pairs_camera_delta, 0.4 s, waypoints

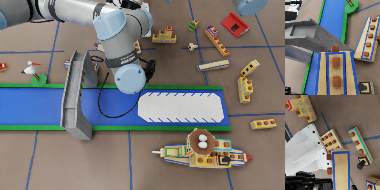R -84 -165 727, -18 -41 89, -36 87 33, 51. L -104 -214 773, -38 86 35, -17 -44 88, 14. Camera 791, 5 -42 -91

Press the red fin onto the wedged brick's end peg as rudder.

R: position x=-107 y=-54 z=-92 rotation rx=-11.6 ry=+4.0 rz=+7.9 grip=+1 | L: position x=+0 y=+0 z=+0 rotation rx=-0.1 ry=-0.1 rz=+0.0 grip=-14
